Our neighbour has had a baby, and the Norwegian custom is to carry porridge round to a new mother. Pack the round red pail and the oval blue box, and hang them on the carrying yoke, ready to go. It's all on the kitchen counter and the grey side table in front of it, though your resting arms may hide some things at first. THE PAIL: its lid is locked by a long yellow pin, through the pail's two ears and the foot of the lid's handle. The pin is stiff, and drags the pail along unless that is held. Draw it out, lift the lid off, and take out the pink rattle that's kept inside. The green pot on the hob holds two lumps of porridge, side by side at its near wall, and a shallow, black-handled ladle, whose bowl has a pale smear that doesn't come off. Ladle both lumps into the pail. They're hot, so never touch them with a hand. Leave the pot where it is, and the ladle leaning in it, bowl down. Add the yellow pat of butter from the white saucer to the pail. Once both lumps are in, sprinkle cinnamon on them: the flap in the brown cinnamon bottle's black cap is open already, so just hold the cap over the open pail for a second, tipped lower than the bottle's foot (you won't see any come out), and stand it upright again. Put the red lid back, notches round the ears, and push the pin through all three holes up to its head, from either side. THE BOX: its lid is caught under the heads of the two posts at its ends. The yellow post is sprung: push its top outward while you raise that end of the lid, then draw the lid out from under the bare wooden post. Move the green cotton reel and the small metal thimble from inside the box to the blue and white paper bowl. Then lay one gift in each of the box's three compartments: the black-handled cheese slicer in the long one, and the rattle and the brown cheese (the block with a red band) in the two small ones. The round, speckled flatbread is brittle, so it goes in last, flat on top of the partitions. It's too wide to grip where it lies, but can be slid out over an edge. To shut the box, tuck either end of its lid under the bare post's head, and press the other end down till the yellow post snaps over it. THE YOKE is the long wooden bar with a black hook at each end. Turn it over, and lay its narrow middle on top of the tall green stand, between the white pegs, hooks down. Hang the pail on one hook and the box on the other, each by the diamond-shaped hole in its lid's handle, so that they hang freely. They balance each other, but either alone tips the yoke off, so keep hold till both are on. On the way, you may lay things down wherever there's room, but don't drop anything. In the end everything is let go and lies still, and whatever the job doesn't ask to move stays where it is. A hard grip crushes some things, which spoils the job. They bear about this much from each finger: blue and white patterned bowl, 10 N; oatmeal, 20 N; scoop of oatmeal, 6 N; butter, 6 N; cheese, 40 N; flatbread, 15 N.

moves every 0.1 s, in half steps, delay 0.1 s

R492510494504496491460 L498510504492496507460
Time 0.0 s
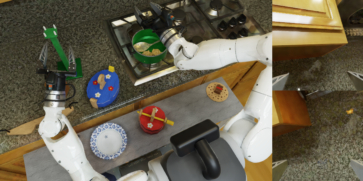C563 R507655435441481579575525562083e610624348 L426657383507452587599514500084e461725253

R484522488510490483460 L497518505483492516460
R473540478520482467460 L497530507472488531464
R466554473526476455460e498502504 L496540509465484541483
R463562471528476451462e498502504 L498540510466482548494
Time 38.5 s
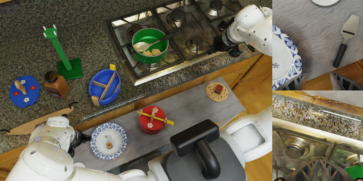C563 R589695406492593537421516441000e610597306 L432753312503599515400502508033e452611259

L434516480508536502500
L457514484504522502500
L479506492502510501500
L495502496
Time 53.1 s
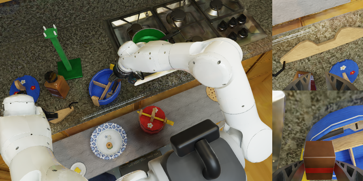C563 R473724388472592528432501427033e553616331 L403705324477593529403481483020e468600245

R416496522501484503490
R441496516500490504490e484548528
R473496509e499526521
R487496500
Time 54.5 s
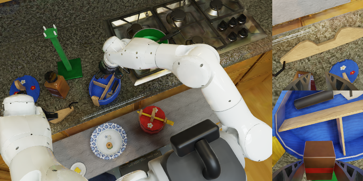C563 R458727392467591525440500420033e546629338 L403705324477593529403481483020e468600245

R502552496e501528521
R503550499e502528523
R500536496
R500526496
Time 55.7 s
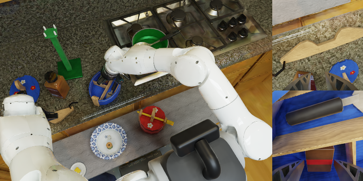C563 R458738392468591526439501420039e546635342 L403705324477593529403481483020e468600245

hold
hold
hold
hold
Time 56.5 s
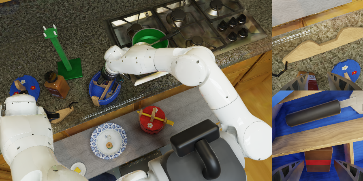C563 R458736392468591526440501420039e547633342 L406706324478593529403482484030e469599245

R530438488499490506500 L612514516490512498500
R566450474500482509500 L633516519488516497500
R589464462503476512500 L637518519486518496500
R613474449500472513500 L637516519488518497500
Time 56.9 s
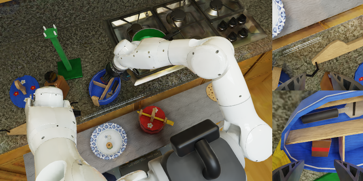C563 R467726388460589523448499415039e559622341 L429708328483596524401484493034e477596247

R619474446500470513500 L635518518488518497500
R622480449502472514500 L635518518486518496500
R621488447501470516500 L635518518486518496500
R621500445499470515500 L635520518486518496500
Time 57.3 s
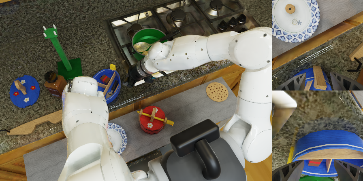C563 R489721378447583515469497405039e585611340 L457711332490598518401488506034e487593253

R620508448499472515500 L634520517487518498500e573498546
R619520450499472515500 L634520517487518498500e580502547
R619528450499474515500 L634518517488518497500
R614540450499474515500 L635518520486516496500
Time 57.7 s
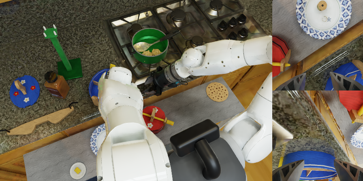C563 R513723367436577502493497400039e610613337 L485715336494599511402492518034e501593262

R611546453499474515500 L635518520486516496500
R609552457498476514500 L630520520489518495500
R608554458500478513500 L622520518491516496500
R596548466501480512500 L590536512492512498500
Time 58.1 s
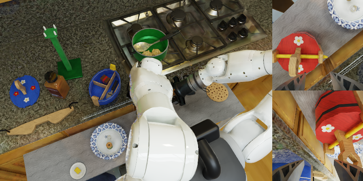C563 R535732357429569488515499401039e626620335 L511718340499600503404498528034e511596270

R583542471499484511500 L560552509494510499500e505520549
R559530484499490506500 L528552502e479514543
R541522488498494504500 L514544498
R520510496 L504526497
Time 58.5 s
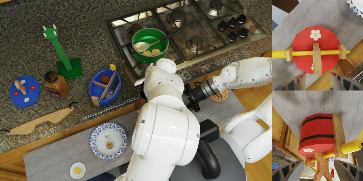C563 R549739351426565480527501404039e632625334 L522727342500600500406500533034e514599278

R508506502 L498512495e489502508
L498504499e488500503
hold
hold
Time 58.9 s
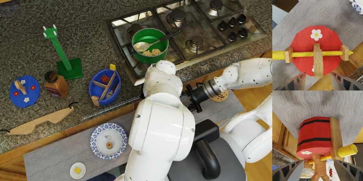C563 R551740351426564479527501404039e633626335 L522729342500600500406500534034e512600280

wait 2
L499516497500498500500
L499532497500496500500
L495546496e476512533
L497554496e460516543
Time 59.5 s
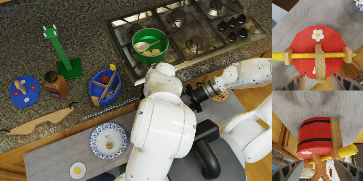C563 R551740351426564479527501404039e633626335 L522733342499600500405499532034e513601283

L505552494
L505546494
L499534497e468516529
L498524499e454514527
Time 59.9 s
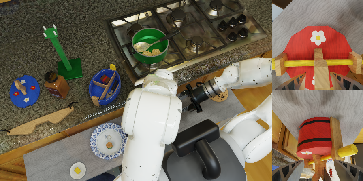C563 R551740351426564479527501404039e633626335 L522742342499600500405499532034e508604289

L505512498499498497466
L505504498501500498466
L502500501500500500480
L502500501500500500487
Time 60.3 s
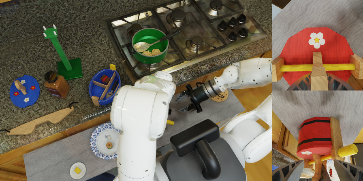C563 R551740351426564479527501404039e633626335 L522745341500600499405500531014e503606292

L501498503500500500487
L501500503500500500487
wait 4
L498490499500492500490
L497482501500484500490
L491486505502468501490e494492490
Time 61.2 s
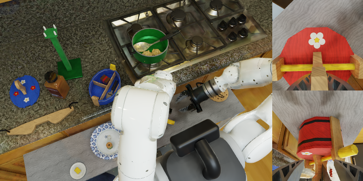C563 R551740351426564479527501404039e633626335 L523744341500600499404501527014e503606292

L486492507502452501490e494496495
L489498504500446500490
L488498503501446503490
L483500508503460504490e488500503
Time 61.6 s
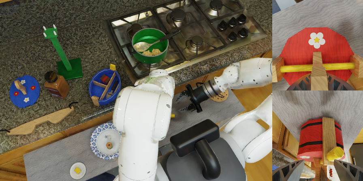C563 R551740351426564479527501404039e633626335 L522743341501600498400501493014e504605291

L485502508501470503490e464504510
L498510499499480497490
L502514501501490498490
L499508502
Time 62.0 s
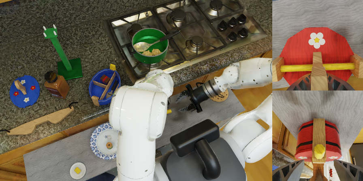C563 R551740351426564479527501404039e633626335 L519744342500600500404500473014e501606292

Le482504505
Le482502505
hold
hold
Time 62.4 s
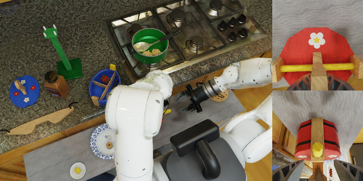C563 R551740351426564479527501404039e633626335 L519745342500600500404500472014e500606293

hold
hold
hold
hold
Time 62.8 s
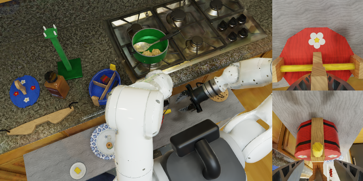C563 R551740351426564479527501404039e633626335 L519745342500600500404500472014e500606293

hold
hold
hold
hold
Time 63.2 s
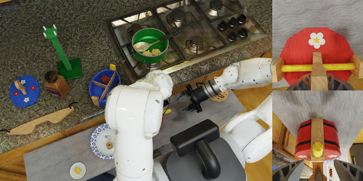C563 R551740351426564479527501404039e633626335 L519745342500600500404500472014e500606293

hold
hold
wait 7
R487510498
R477518498
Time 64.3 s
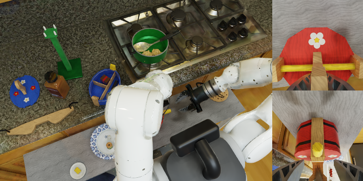C563 R550741351426564479527501404039e633627335 L519745342500600500404500472014e500606293

R468528494
R462532491
R464530487
R468526489
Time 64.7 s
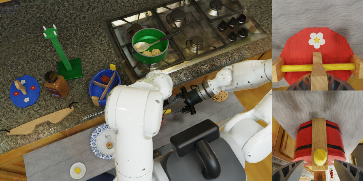C563 R544746350426564480527501404039e632632339 L519745342500600500404500472014e500606293

R477520492
R484514492
R493508497501500498461
R498502499501500498461
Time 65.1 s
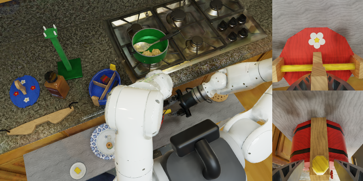C563 R540750349426564480527501404032e631635343 L519745342500600500404500472014e500606293

R501500498501500498476
R500500500500500500482
R500500500500500500482
R500500500500500500482
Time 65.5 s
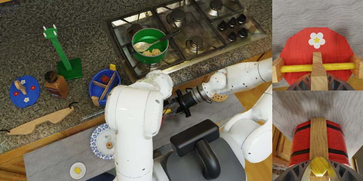C563 R540750349426564480527501404018e631635343 L519745342500600500404500472014e500606293

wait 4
R514500504
R525500508
R545502512
R560502518
R571504523
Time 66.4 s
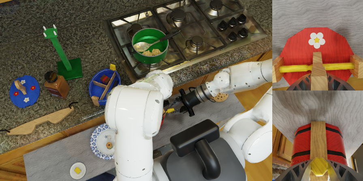C563 R545749350426564479527501404018e633634341 L520745342500600500404500472014e500606293

R573504524
R575506524 L496500498
R577506525
R577506523
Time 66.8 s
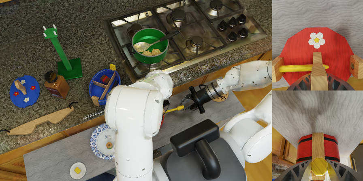C563 R559749354426563479528501404018e634633338 L520745342500600500404500472014e500606293

R577504525
R573502524
R573504524e526514482
R564504519e533520478
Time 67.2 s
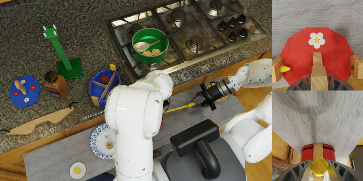C563 R573750358426564479528500404018e635633337 L519745342500600500404500472014e500606293

R553502519
R538500514
R528502511
R514500504e518512486
